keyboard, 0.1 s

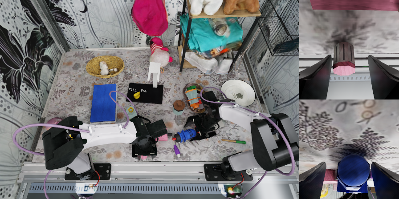R 168 835 293, -32 95 -7, 32 4 -95, 68. L -45 828 182, 5 100 0, 100 -5 5, 54. Camera 852, -3 86 50, 100 3 0

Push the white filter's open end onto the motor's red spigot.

R> x1 L> x1
